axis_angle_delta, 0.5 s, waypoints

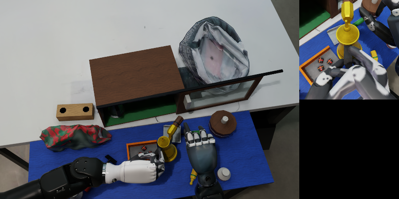R 437 -104 180, 77 63 -11, 6 10 99, 33, tips -75 86 152, -81 139 161, -83 101 130, -110 121 131, -97 103 84. L 369 -14 154, 45 -52 -72, -65 -75 13, 12, tips 65 102 153, 68 139 157, 74 111 130, 101 133 132, 88 112 84. Camera 140 38 957, 46 -5 -89, -11 -99 0

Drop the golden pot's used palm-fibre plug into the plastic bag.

right position: 0.9 0.3 -0.1; rotation: 0.55 0.81 0.22 1.8; gripper: 3.2; thumb: 0.0 0.1 0.0
left position: 0.0 0.0 0.0; gripper: 0.0; thumb: 0.0 0.0 0.0; index: 0.0 0.0 0.0; middle: 0.0 0.0 0.0
